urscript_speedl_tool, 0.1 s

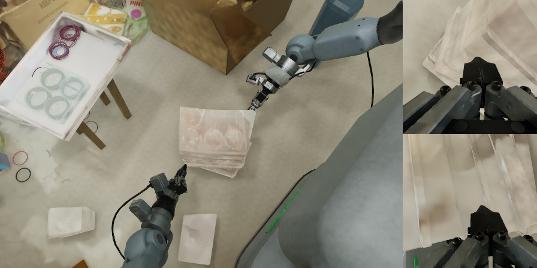R 147 921 400, -61 44 -66, 20 89 41, 0. L -53 918 230, 30 46 83, 75 -66 9, 0. Camera 1064, 0 94 35, 100 0 0

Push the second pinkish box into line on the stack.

speedl(in_tool([0.020, 0.148, 0.030, 0.18, 0.20, 0.70]), a=5) # right
rq_move(255) # right
speedl(in_tool([-0.087, -0.067, 0.027, -0.12, -0.09, 0.63]), a=5) # left
rq_move(255) # left
